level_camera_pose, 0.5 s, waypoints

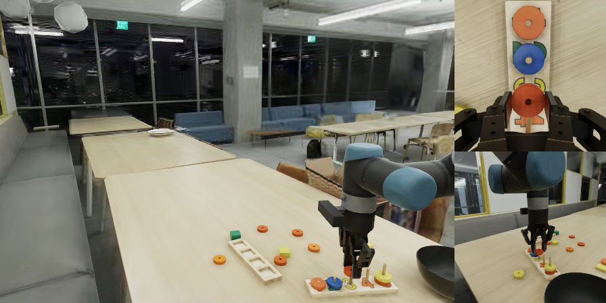R 301 445 644, 0 100 0, -7 0 100, 33. Camera 509, 0 23 97, 100 1 0
R575611411500600500493500600033

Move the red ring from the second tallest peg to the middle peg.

R575612411500600500493500600000
